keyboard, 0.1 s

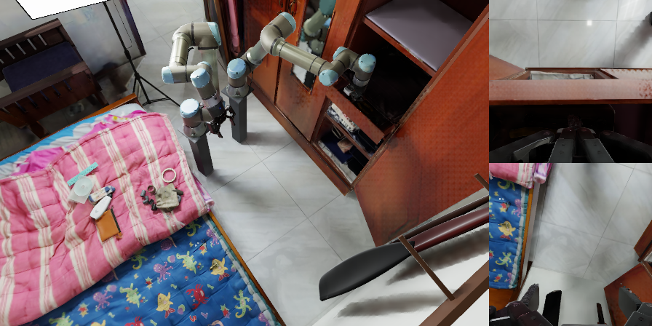R -90 1273 813, 35 88 -32, 65 2 76, 88. L 586 1372 1076, 11 99 8, -57 0 82, 0. Camera 1888, -1 89 45, 100 1 0

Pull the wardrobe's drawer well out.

L> f2
